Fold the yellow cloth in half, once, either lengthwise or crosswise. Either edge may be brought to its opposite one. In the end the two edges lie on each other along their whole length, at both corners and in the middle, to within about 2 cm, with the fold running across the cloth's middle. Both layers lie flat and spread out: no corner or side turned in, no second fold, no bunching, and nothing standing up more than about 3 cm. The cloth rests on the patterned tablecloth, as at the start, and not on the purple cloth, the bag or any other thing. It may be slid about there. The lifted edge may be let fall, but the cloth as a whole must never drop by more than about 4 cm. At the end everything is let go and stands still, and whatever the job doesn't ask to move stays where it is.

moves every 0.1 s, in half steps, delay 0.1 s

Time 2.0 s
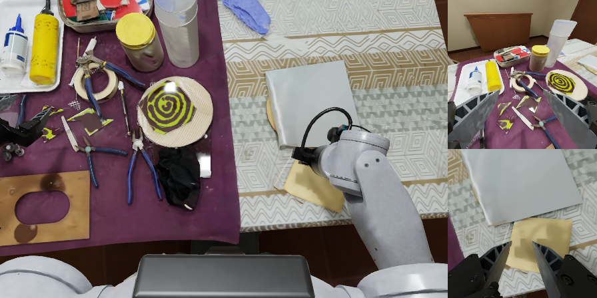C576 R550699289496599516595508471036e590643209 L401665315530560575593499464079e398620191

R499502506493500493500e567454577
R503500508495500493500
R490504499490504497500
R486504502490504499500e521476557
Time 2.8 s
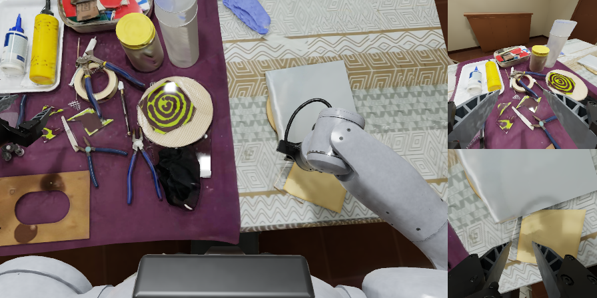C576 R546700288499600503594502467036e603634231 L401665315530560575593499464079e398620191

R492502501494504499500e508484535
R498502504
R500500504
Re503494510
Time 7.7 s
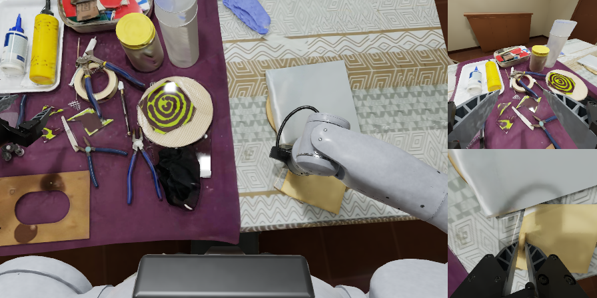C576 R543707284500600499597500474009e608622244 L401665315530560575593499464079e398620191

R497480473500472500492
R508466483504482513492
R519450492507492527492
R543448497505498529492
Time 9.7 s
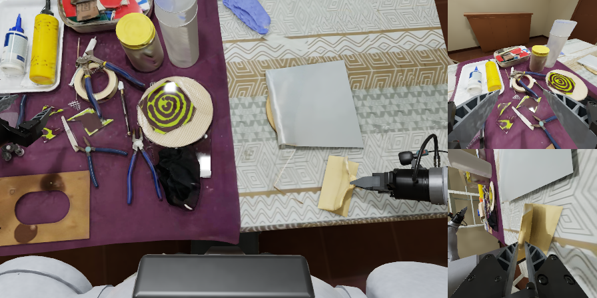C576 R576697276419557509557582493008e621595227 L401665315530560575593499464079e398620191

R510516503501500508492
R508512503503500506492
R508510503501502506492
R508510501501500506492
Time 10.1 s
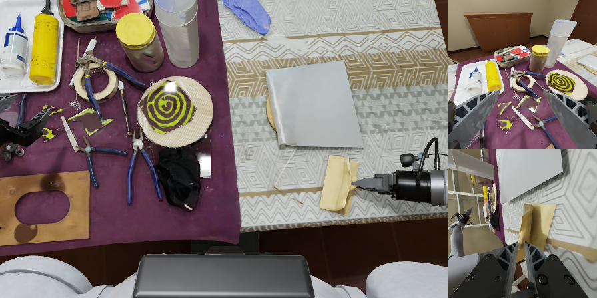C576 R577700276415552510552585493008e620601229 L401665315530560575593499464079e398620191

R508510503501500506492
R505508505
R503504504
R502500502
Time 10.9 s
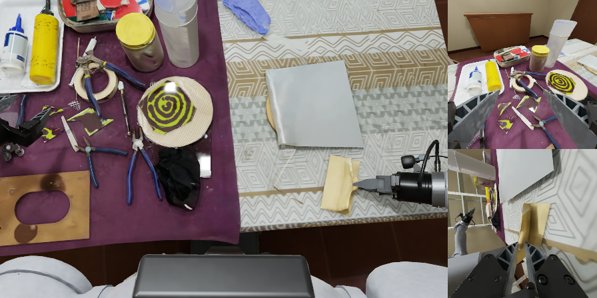C576 R578702275414550510550587494008e619604229 L401665315530560575593499464079e398620191

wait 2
R502498502500500502524
R502498502500500502524
R512490501500500500517
R520480498
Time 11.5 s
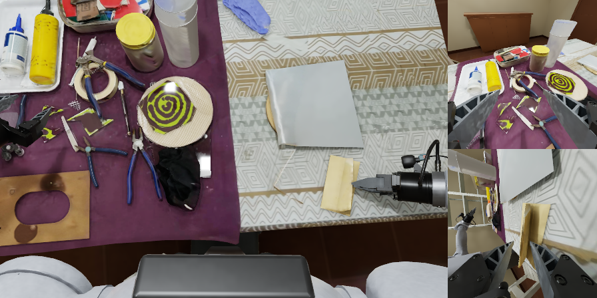C576 R579701276414549510549587494031e619603229 L401665315530560575593499464079e398620191

R537448496
R547422496
R534446498
R514482502
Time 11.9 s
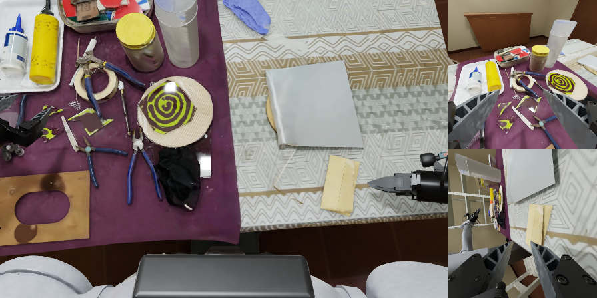C576 R586690275414550510550587494031e620597228 L401665315530560575593499464079e398620191

hold
hold
hold
hold
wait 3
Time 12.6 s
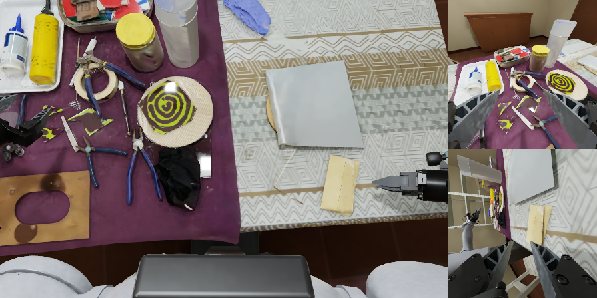C576 R586690275414550510549587494031e621596227 L401665315530560575593499464079e398620191

hold
hold
hold
hold
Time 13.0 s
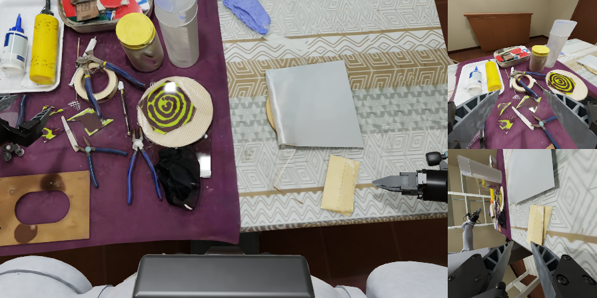C576 R586690275414550510549587494031e621596227 L401665315530560575593499464079e398620191

hold
hold
hold
hold
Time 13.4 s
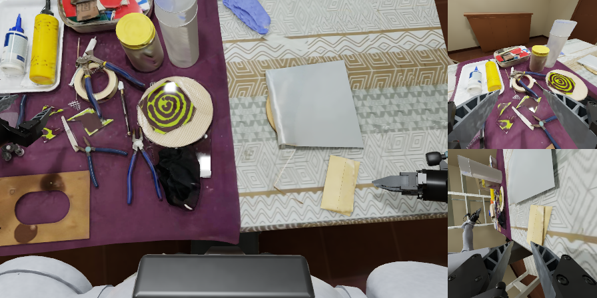C576 R586690275414550510549587494031e621596227 L401665315530560575593499464079e398620191

hold
hold
hold
hold
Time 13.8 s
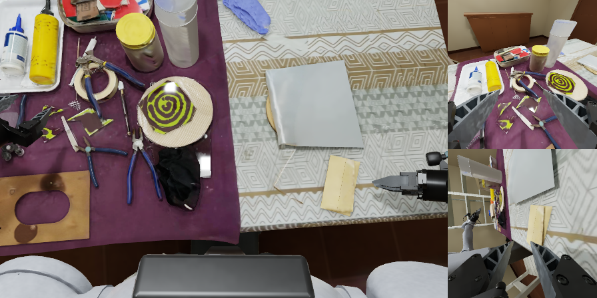C576 R586690275414550510549587494031e621596227 L401665315530560575593499464079e398620191

done
